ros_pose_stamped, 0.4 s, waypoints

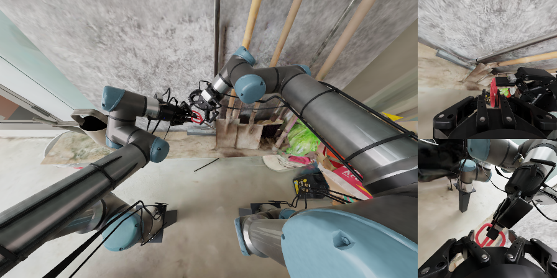R 445 65 392, -19 62 -77, 65 66 37, 87. L 441 73 390, 26 -72 -64, 19 -61 77, 28. Camera 77 5 851, 48 -1 -88, -2 -100 1
right_pose: {position: {x: 0.4448, y: 0.0647, z: 0.3922}, orientation: {x: -0.304, y: -0.889, z: -0.278, w: 0.199}}
right_gripper: {position: 0.0872}
left_pose: {position: {x: 0.4411, y: 0.0732, z: 0.3896}, orientation: {x: 0.894, y: 0.143, z: 0.078, w: 0.418}}
left_gripper: {position: 0.0282}

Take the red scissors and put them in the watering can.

right_pose: {position: {x: 0.4530, y: 0.0175, z: 0.4358}, orientation: {x: -0.303, y: -0.893, z: -0.270, w: 0.193}}
right_gripper: {position: 0.0875}
left_pose: {position: {x: 0.4409, y: 0.0732, z: 0.3875}, orientation: {x: 0.895, y: 0.143, z: 0.077, w: 0.416}}
left_gripper: {position: 0.0000}
